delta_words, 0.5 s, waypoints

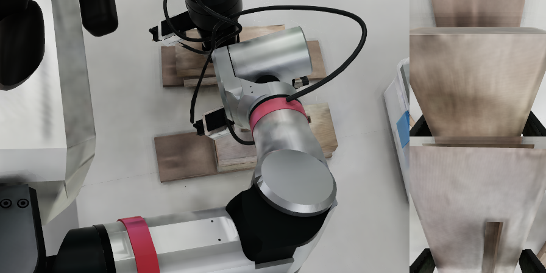R 114 916 386, 17 98 3, -15 0 99, 85. L 35 926 549, 13 99 -3, -7 4 100, 85. Camera 988, 0 93 38, 100 0 0

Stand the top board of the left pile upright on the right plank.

R up 16 tipaway 0 open 1 L left 2 down 3 near 1 tipaway 2 tipleft 1 close 17
